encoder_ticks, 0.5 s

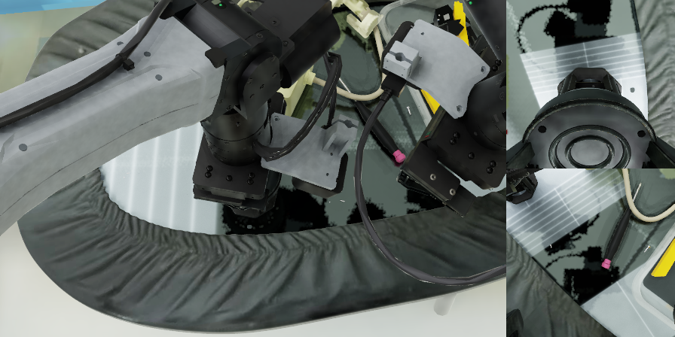R joints 28 75 57 -50 -10 -24, 245 -145 127, 24 33 -91, 81 -59 0, 98. L joints -48 114 89 -65 0 58, 252 34 62, 0 1 -100, -96 26 0, 63. Camera -2 0 700, 37 4 -93, -7 -100 -7
2369,2904,2700,1477,1930,1778,98,1504,3345,3056,1311,2044,2703,63

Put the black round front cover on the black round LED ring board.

2369,2904,2700,1477,1930,1778,98,1505,3348,3050,1320,2044,2705,60
